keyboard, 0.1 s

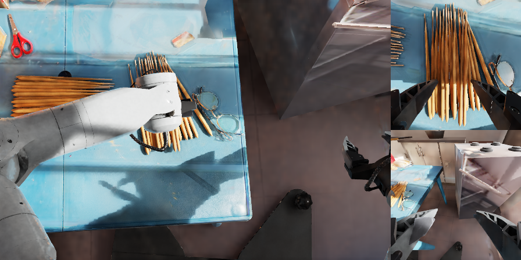R 354 941 231, -15 59 79, 99 3 17, 79. L -75 1078 328, -3 98 20, 99 0 16, 70. Camera 1099, 0 97 26, 100 0 0

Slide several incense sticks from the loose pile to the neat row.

L> x1
